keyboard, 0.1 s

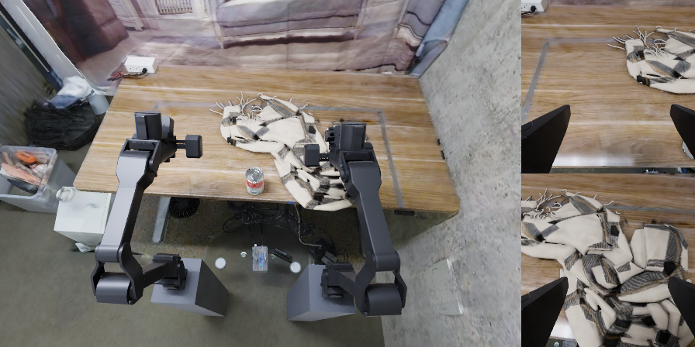R 212 679 478, -3 66 75, 100 0 4, 86. L -250 656 493, 6 65 76, 100 -2 -6, 86. Camera 942, 0 87 50, 100 0 0

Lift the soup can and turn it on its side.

R> a28 f16 w1 q4
